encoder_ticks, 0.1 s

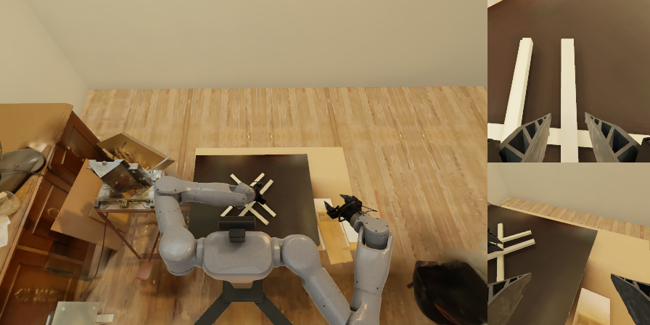R joints 13 57 -8 -127 55 31 50, 248 -407 315, 76 30 -58, 36 -93 -1, 78. L joints 19 -66 12 -110 -114 26 56, 356 -91 107, 39 -34 -86, -66 -76 0, 34. Camera -155 -25 1392, 48 1 -88, 0 -100 -1
2197,2702,1953,600,2669,2402,2617,78,2261,1297,2185,791,755,2347,2687,34

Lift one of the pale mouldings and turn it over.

2197,2702,1953,600,2669,2402,2617,78,2270,1291,2192,804,768,2341,2679,33
